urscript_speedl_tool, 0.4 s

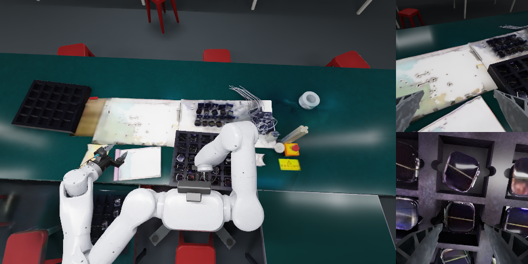R 50 1157 158, -1 100 0, -100 -1 -3, 48. L -396 915 224, 35 59 73, 91 -3 -41, 83. Camera 1231, 1 94 33, 100 -1 0

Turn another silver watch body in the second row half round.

speedl(in_tool([-0.019, 0.173, -0.005, -0.26, -0.02, 0.17]), a=5) # right
rq_move(102) # right
speedl(in_tool([0.000, 0.000, 0.000, 0.00, 0.00, 0.00]), a=5) # left
rq_move(0) # left
